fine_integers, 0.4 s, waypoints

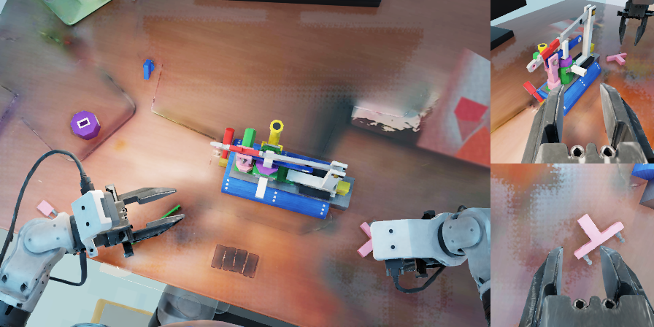R 229 -183 59, -17 42 -89, 95 32 -3, 34. L 197 131 155, 55 -82 -15, -82 -56 5, 32. Camera 97 3 961, 22 6 -97, 26 -96 0
22901,-18345,5923,-15937,-22026,-3468,3376,19669,13149,15546,17818,-8882,14880,3246

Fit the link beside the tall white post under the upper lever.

22895,-17494,5789,-10465,-27831,-1543,3428,19668,13150,15533,17814,-8896,14859,3256
